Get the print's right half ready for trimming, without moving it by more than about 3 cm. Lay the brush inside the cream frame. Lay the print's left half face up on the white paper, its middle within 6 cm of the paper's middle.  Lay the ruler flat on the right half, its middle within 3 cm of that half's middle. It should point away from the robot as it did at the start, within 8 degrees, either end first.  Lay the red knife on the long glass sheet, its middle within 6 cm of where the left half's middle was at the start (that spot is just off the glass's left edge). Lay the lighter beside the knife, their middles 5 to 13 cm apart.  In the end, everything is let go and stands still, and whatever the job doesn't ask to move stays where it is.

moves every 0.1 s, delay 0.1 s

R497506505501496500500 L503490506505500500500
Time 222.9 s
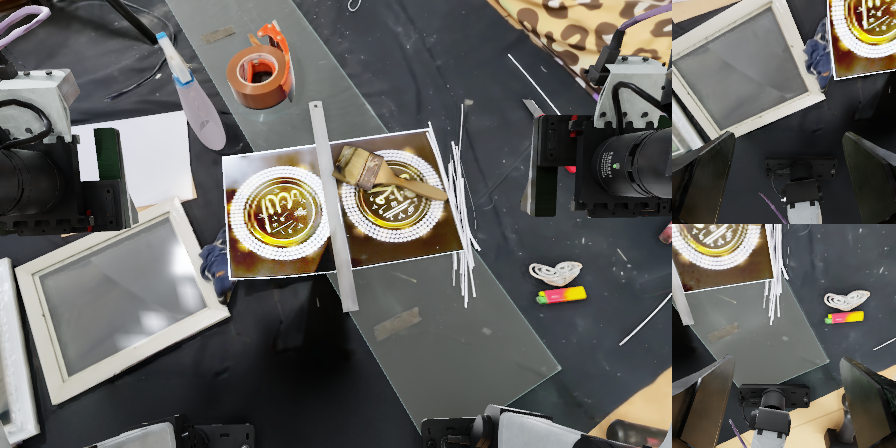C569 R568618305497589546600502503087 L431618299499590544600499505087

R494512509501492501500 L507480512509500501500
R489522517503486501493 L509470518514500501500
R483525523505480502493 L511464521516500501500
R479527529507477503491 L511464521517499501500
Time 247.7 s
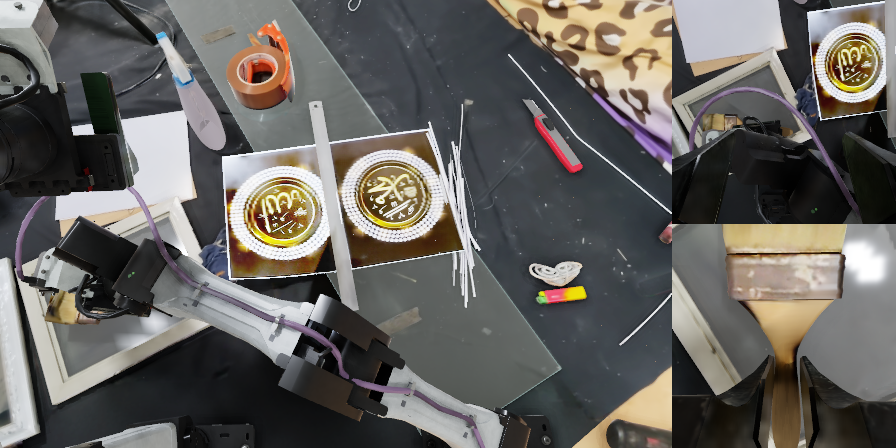C569 R415680286437577498500503600021 L435603309496576564600501505087

R495523509503506499490
R493518510503505500490
R493518510503505500490
R493518510503505500490
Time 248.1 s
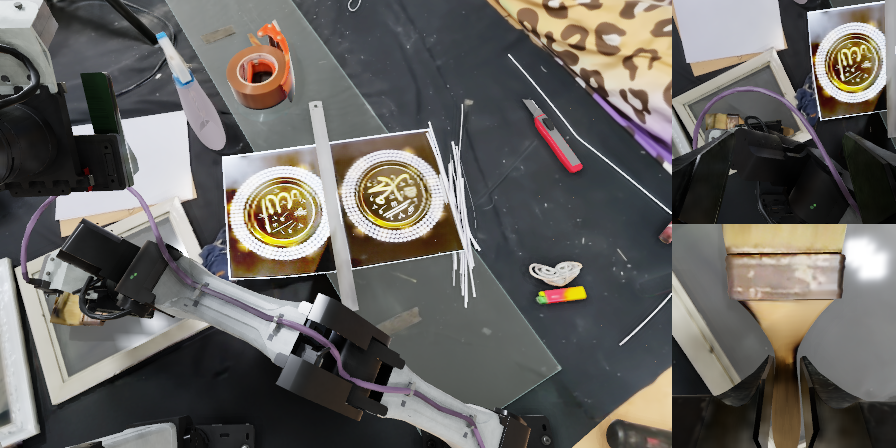C569 R416682286438578498500503600021 L435603309496576564600501505087

R493514509503505500490
R494505507503504501490
R495500505502502502514
R496499502501501501514
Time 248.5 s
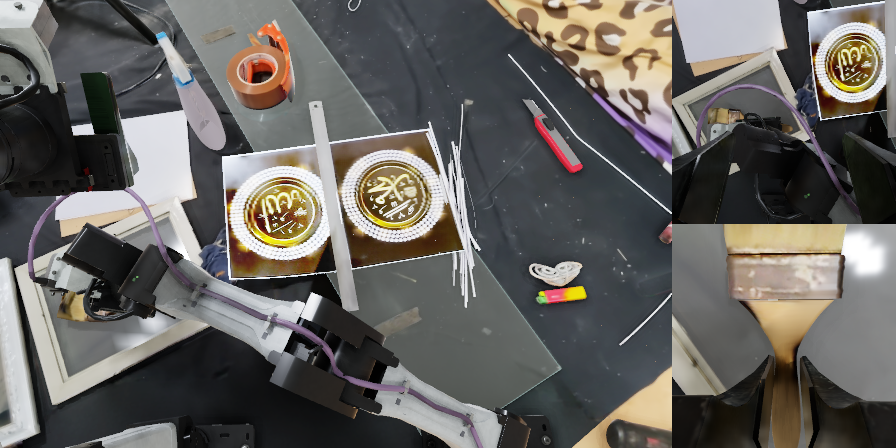C569 R414686288438579502504501600021 L435603309496576564600501505087

R498500501501500501513
hold
R502501498
R503502497
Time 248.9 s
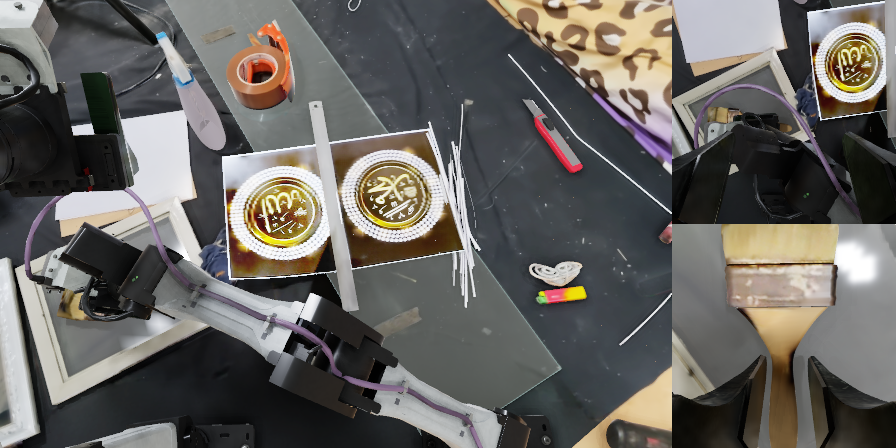C569 R413686289436577504505500600034 L435603309496576564600501505087

R504502497
R504502498
R504503498
R503502498
R503500499
R502500499
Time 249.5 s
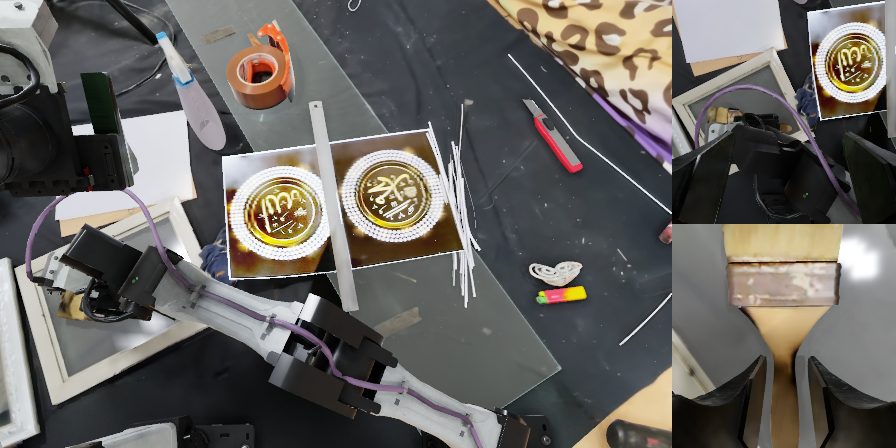C569 R413686288437577503505500600034 L435603309496576564600501505087

R502500499
R502500499
R502500499
R502500499
R502500499
R502500499
R502500499
R502500499
R502500499
R502500499
R502500499
R502500499
R502500499
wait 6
R502497500
R503493499500500501500
R504485500501500504500
R505478500502500506500
R507469503503500507500
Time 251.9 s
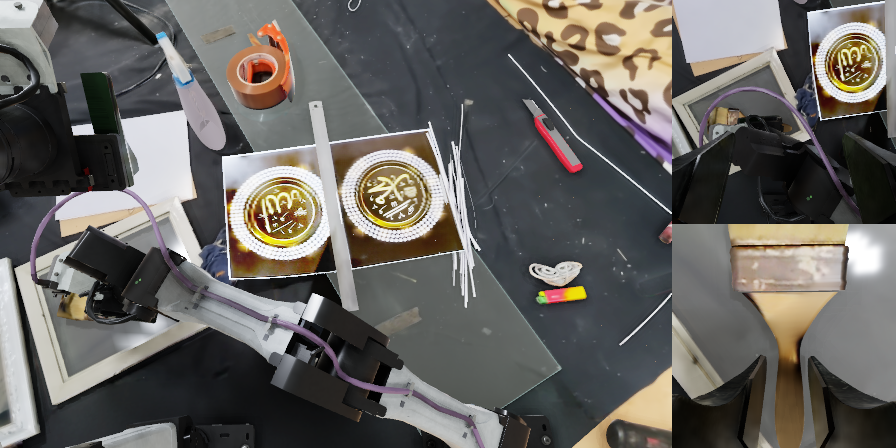C569 R417686287439579502505501600034 L435603309496576564600501505087

R507458506503500508500
R509450508503501508500
R512443507503501508500
R521448509501504505500
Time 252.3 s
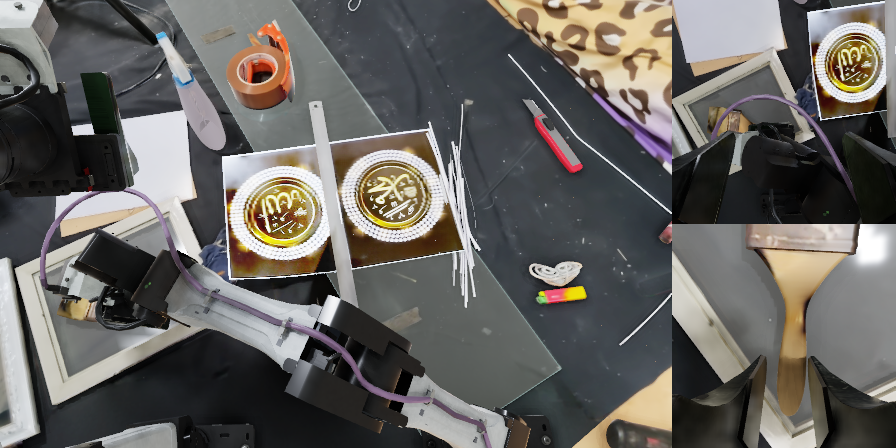C569 R424681284441581501505502600034 L435603309496576564600501505087

R528456511500507502500
R533468512497512500500
R536478512496516498500
R537484512494520497500
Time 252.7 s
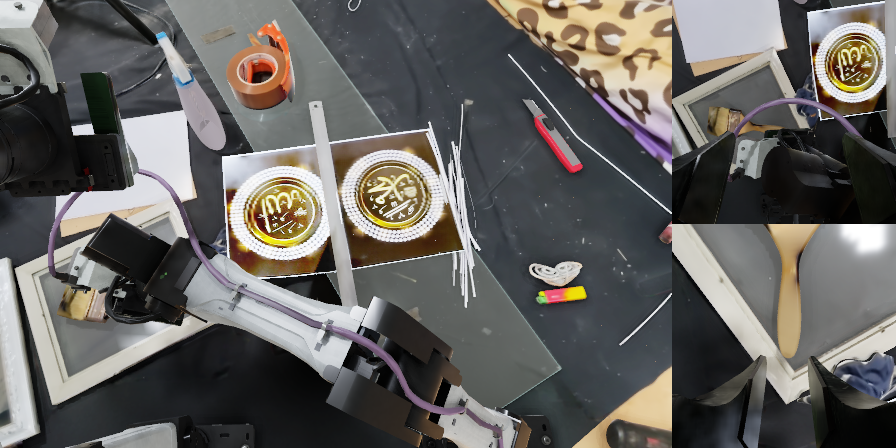C569 R434672284444583503510504599034 L435603309496576564600501505087

R537485514494523497500
R537486514494525497500
R537487515495526496500
R537488515495527496505
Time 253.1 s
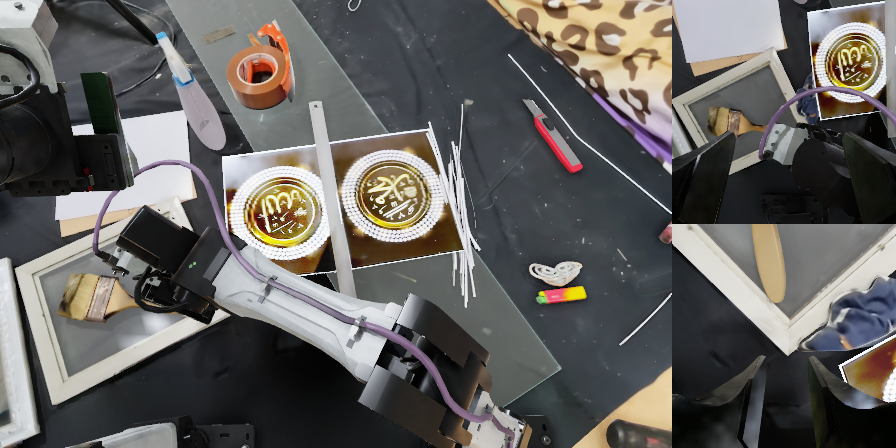C569 R449672286454588506529509595034 L435603309496576564600501505087

R537489515495527496505
R539491514494528495505
R539491514494528495500
R539491514495527495500
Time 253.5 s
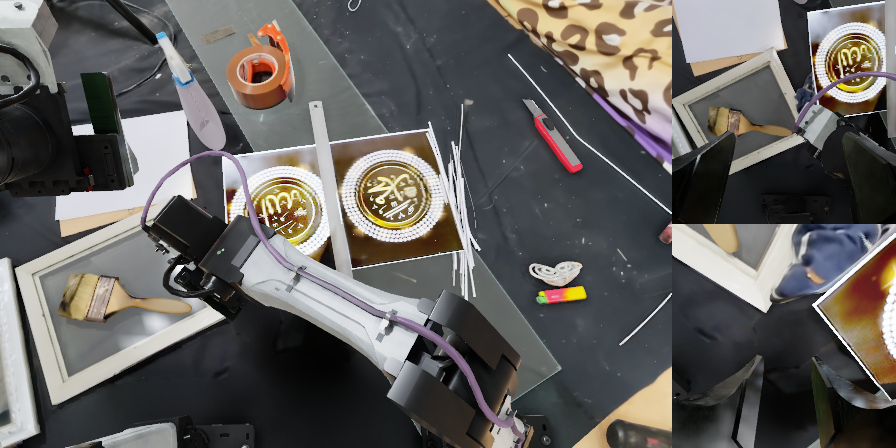C569 R462672288465593509552512585040 L435603309496576564600501505087

R540492513495527495500
R540493512495527494500
R540493512495527494500
R541494511495527494500
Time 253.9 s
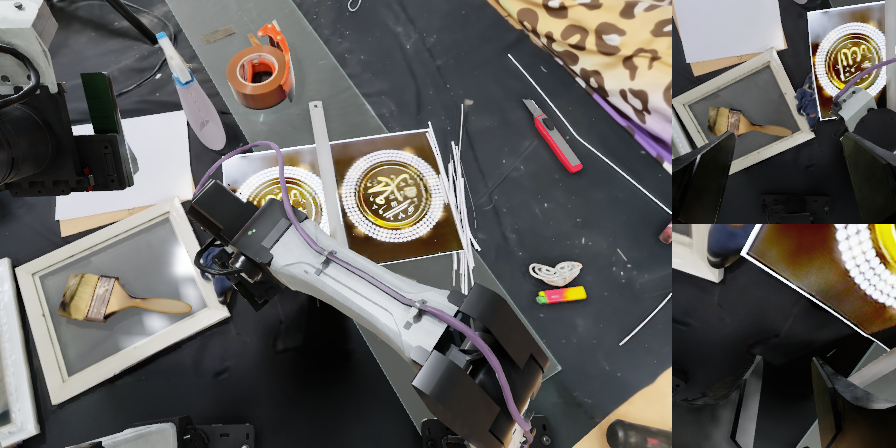C569 R475673290476597509571512569040 L435603309496576564600501505087

R542495511495527493500
R542496510495526493505
R542497510495526493505
R542501509494526492500
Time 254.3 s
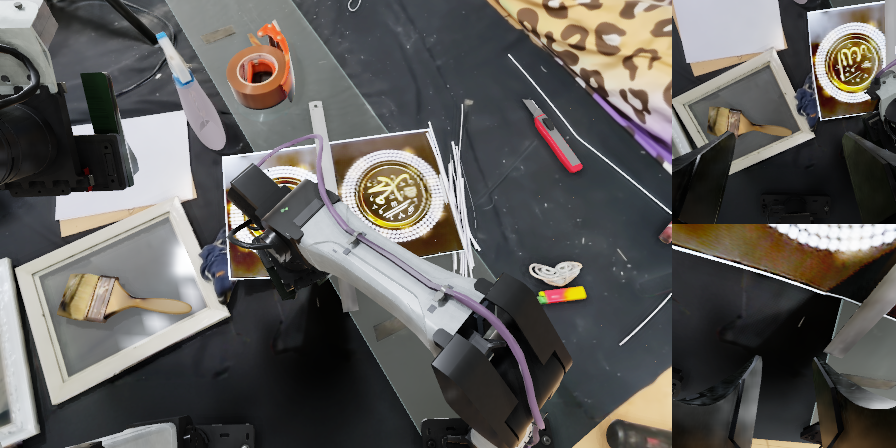C569 R489674292487599505587509549043 L435603309496576564600501505087

R539503508495524493500
R527501507497518495500
R520505506499515496500
R514506507500512497500
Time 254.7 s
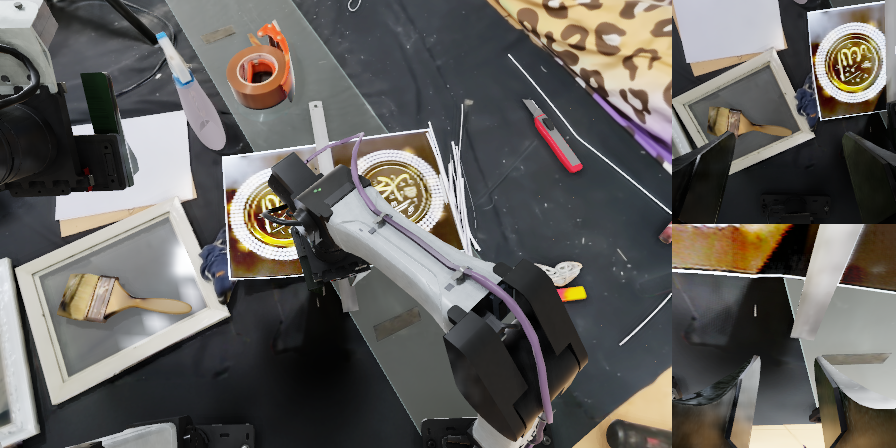C569 R501677293496600499595504530045 L435603309496576564600501505087

R514509508500511498500
R512509511501510498500
R507506512502508499500
R502507512504506500500
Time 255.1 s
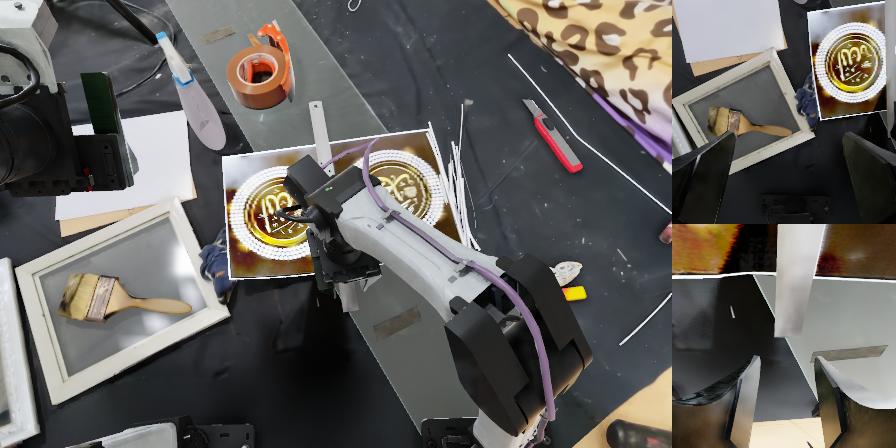C569 R506679292500600496597501523045 L435603309496576564600501505087

R499509512504505501500
R499511513504504501500
R497510515505504501500
R496511516505504501500
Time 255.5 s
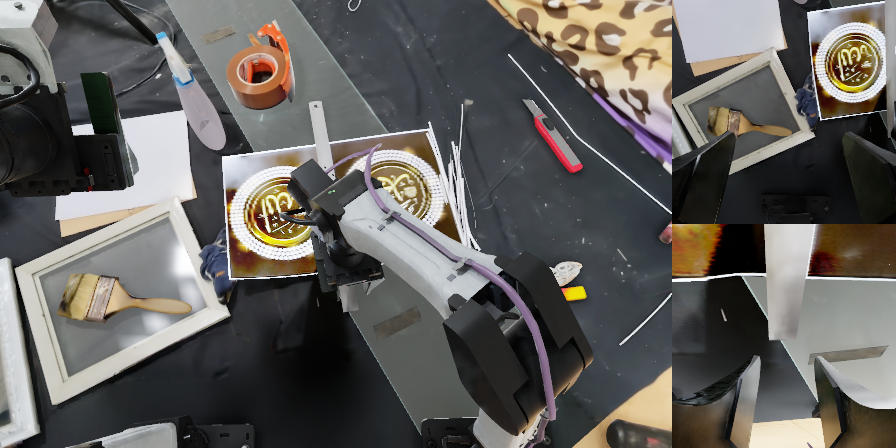C569 R507681291501600495598500522045 L435603309496576564600501505087

R497512515504504501500
R497510515504504501500
R497509514504504501500
R497508514503504501500
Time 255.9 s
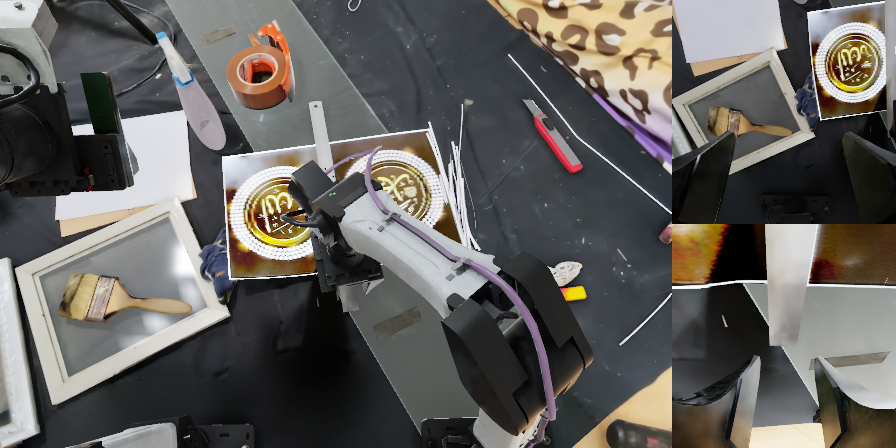C569 R506682292501600496598500522045 L435603309496576564600501505087

R498507513503504501500
R498506513503504501500
R497506513503504501500
R498506511502503500500
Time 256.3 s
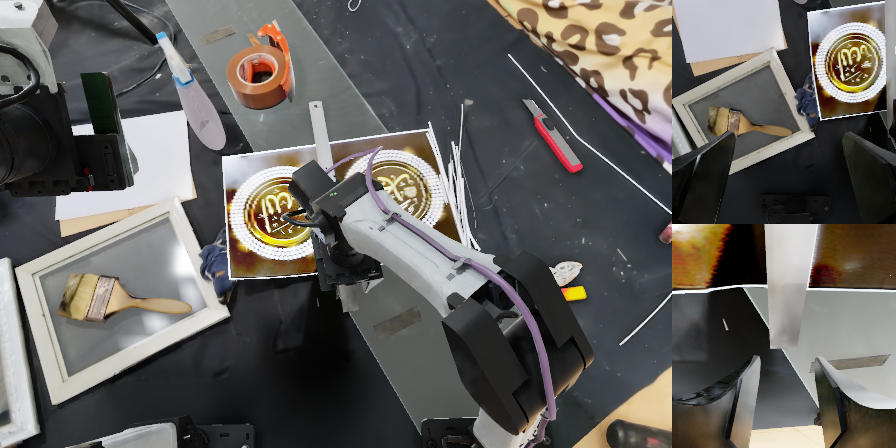C569 R506683293500600497598501520045 L435603309496576564600501505087

R498505508
R498501506
R497498506
R497497505
